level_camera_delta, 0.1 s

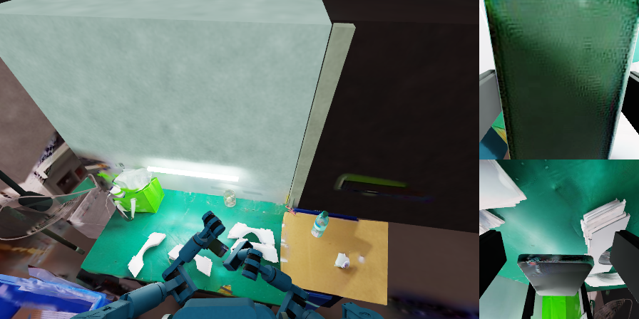R -65 1178 435, -40 87 28, -61 -2 -80, 72. L -170 1186 517, -7 100 5, 61 0 79, 71. Camera 1334, -1 72 69, 100 1 0

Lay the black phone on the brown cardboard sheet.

R500501501501500499500 L503500499500501500487
